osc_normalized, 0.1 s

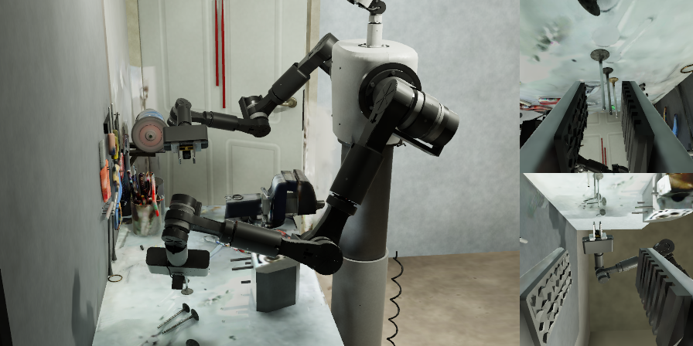R 557 -96 279, -4 92 -40, -100 -3 2, 38. L 577 375 127, 0 -70 -71, 99 -8 8, 20. Camera 521 1776 909, -10 -93 -34, -99 10 0

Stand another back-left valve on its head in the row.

[0.000, 0.000, 0.000, 0.000, 0.000, 0.000, 0.04, 0.022, -0.041, -0.063, 0.079, -0.030, -0.127, 0.50]
